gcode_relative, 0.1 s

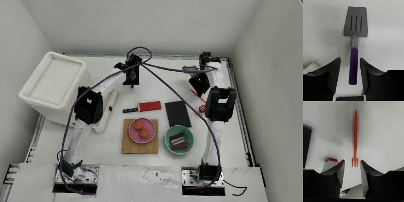R 454 -335 65, 3 2 -100, 65 -76 1, 31. L 517 78 53, 52 5 -85, 7 -100 -2, 41. Camera -89 -42 963, 47 0 -88, 3 -100 2

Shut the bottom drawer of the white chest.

T1 G91 G1 X0.0 Y0.0 Z0.0 A0.0 B0.0 C0.0 S31.8
T2 G91 G1 X-0.6 Y0.1 Z0.4 A0.0 B0.0 C0.0 S41.1
